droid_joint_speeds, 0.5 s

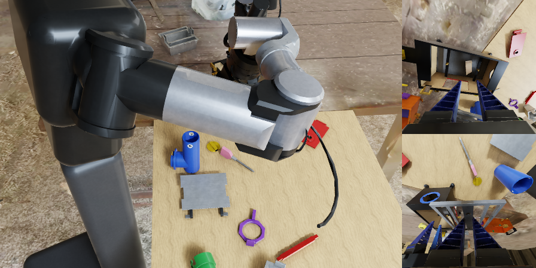R joints -73 -56 63 -113 -86 66 72, 332 -24 188, 1 35 -94, -100 2 0, 18. L joints -83 34 -65 -64 81 83 27, 466 70 153, 7 -6 -100, 25 -96 8, 39. Camera -108 -718 895, 32 61 -73, 89 -46 0

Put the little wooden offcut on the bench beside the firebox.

[0.00, 0.00, 0.00, 0.00, 0.00, 0.00, 0.00, 1.00, 0.06, -0.12, -0.06, 0.17, -0.06, -0.11, 0.09, 0.63]
